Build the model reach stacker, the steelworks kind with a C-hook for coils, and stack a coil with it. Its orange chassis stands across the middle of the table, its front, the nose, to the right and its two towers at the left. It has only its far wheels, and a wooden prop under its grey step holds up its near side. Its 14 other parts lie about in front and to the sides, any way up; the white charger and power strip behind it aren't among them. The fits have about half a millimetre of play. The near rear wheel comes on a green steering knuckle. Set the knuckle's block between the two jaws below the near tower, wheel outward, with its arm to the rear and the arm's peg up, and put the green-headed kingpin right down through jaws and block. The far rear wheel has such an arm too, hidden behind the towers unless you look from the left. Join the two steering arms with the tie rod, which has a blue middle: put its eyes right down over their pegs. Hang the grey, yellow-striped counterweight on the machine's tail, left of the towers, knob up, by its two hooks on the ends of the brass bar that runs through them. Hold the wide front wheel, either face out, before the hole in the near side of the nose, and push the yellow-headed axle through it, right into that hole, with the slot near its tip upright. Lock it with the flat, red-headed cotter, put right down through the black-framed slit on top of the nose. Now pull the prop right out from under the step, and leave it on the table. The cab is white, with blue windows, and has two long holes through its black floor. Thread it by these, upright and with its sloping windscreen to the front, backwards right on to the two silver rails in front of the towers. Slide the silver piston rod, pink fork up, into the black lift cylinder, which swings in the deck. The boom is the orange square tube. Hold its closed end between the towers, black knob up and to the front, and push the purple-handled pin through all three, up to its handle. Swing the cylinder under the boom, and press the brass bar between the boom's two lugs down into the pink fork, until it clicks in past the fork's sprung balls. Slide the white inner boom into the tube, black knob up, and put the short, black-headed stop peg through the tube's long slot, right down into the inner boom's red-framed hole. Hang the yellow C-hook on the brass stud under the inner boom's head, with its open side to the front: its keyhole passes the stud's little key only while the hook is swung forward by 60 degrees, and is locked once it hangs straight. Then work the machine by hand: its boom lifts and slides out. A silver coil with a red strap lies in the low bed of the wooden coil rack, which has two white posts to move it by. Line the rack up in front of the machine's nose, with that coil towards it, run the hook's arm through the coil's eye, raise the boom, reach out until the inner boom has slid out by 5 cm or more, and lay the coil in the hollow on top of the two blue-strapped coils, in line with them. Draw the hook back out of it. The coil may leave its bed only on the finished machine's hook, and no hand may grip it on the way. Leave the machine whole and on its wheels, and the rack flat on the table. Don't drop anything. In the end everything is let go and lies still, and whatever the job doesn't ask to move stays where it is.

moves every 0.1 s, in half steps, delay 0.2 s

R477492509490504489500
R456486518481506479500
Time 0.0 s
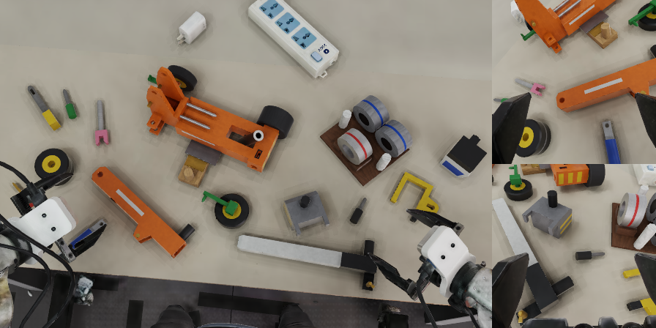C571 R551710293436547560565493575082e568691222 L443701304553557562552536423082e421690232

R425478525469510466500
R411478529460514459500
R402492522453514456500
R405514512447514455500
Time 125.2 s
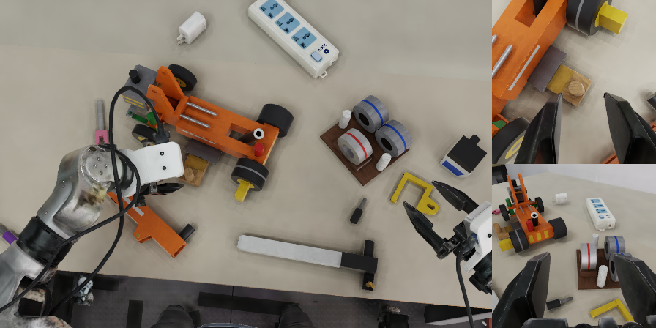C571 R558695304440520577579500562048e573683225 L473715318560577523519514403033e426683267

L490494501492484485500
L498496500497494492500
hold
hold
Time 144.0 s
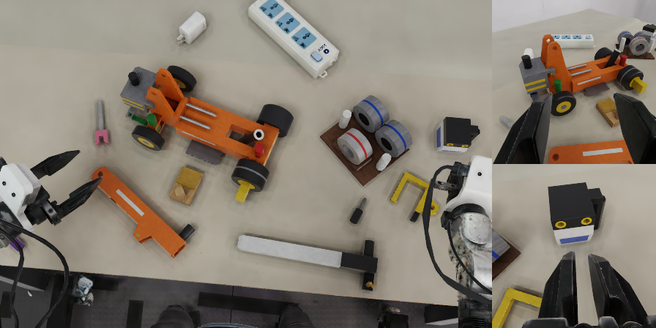C571 R583721322515553583598501482015e569688242 L444692314573520565567501425048e420690239

R505492505501496496523
R504498501502500498510
R504498501
R504496501
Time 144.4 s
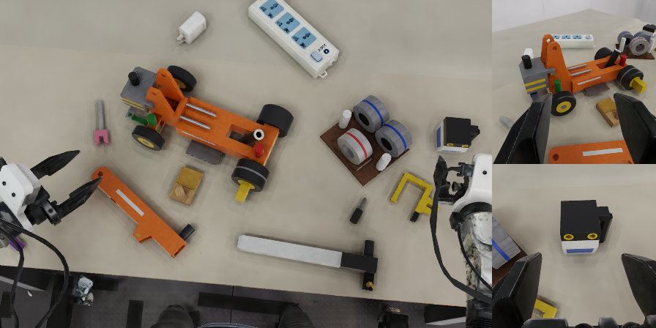C571 R583718324508551586600500490062e570686242 L444692314573520565567501425048e420690239

hold
hold
hold
hold
hold
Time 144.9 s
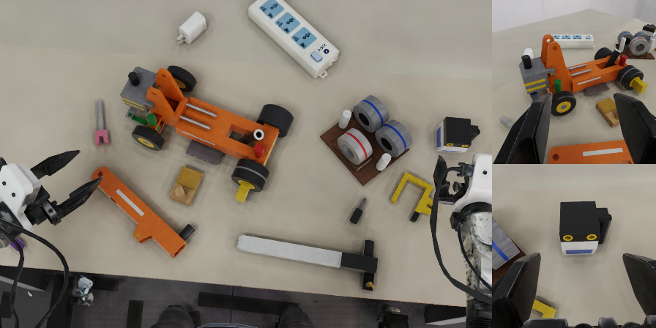C571 R583718324509550586600500490063e570686242 L444692314573520565567501425048e420690239

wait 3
R503514518
R505526532
R507532533
R508530525
R505528520
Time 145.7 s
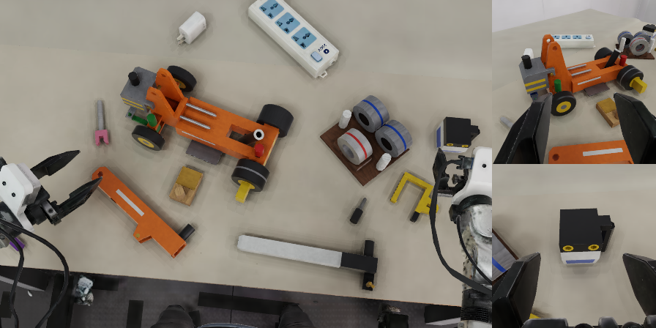C571 R583719328509549587599501490063e568687246 L444692314573520565567501425048e420690239

R503522518
R500518516
R500514514
R496514513
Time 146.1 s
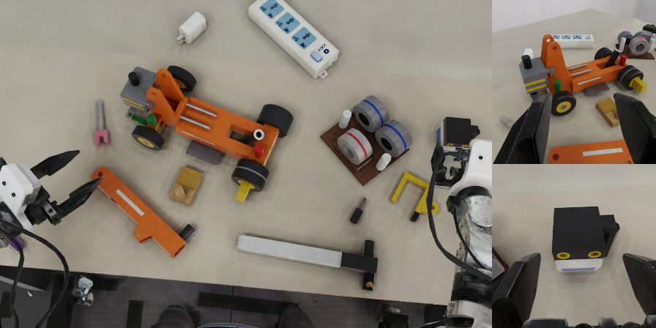C571 R584723331509549586599500489063e565688252 L444692314573520565567501425048e420690239

R498512512
R496512515
R498510512
R497508507
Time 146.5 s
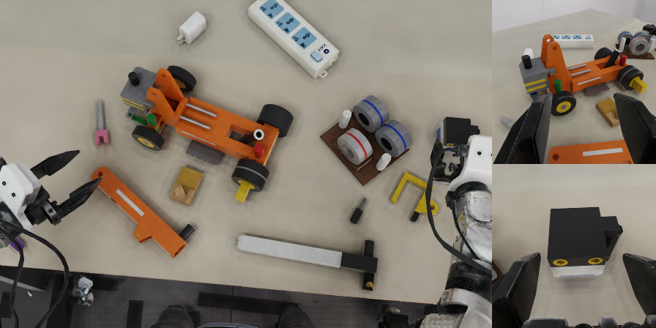C571 R585725334509550586599500489063e563688256 L444692314573520565567501425048e420690239

R494504503
R492502503498496500461
R490502503498496500461
R492502503498498500474
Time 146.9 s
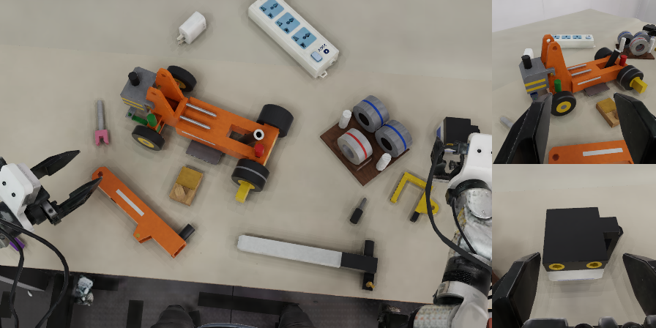C571 R585726335510550586599500489057e562687258 L444692314573520565567501425048e420690239

R492502503500498498485
R492502501500498500485
R494502501500498500485
R496502501
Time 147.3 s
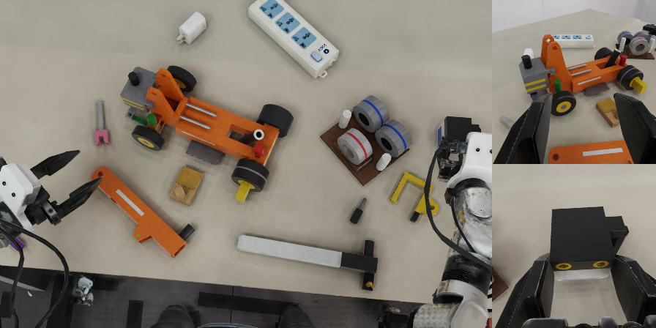C571 R585726335509550586599500490040e562687258 L444692314573520565567501425048e420690239

hold
hold
hold
hold
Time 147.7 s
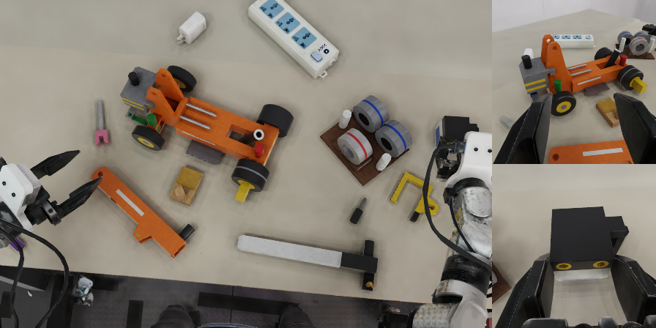C571 R584726335508550586600500491040e562687258 L444692314573520565567501425048e420690239

R500488500 L527502494501494494500
R500476500 L555502490505486489500
R490462503498496486490 L592498481508480483500
R489448510498496472490 L612496478509476480500
R480444515495490452490 L627496470507476477500
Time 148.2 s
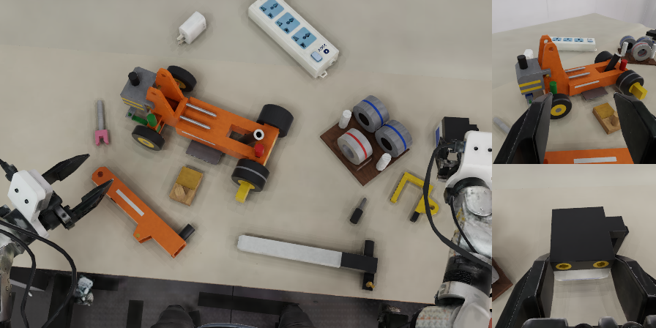C571 R584725334509552585600498491040e563686257 L449693313569516571572500430048e423693236

R470450516491488439490 L631494467509478477500
R468452519490486431490 L628494465508478475492
R469450521492486426490 L628490462508478471492
R471450520492488426490 L604484465506486473480
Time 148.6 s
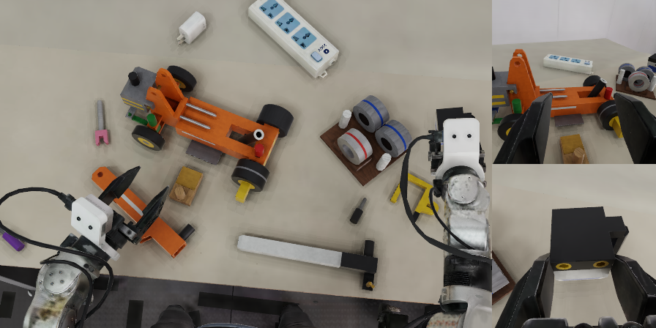C571 R580718336518553583596471498040e565684256 L469692309557503582582491444047e433703229

R472450518493488424490 L582480468507494475484
R470450516497488424490 L549486479504500485491
R466444519501486425490 L528490486503502492500
R462440518505488424490 L517494490
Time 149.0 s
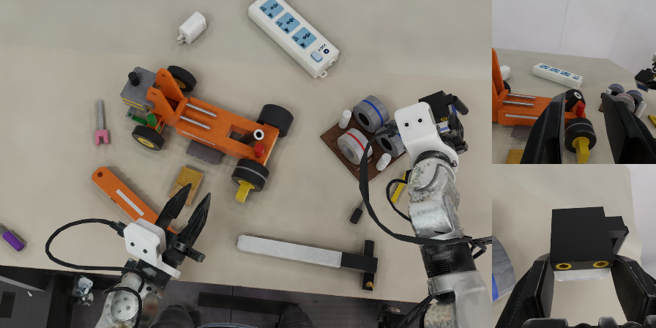C571 R574711339532548582574434510040e563681260 L483691305547493588586479453027e445708224

R460434518510486426490 L513494492e488496502
R458428516516486425490 L513494492e486496504
R456426516518484425490 L515494492
R450422515522482426490 L511496494
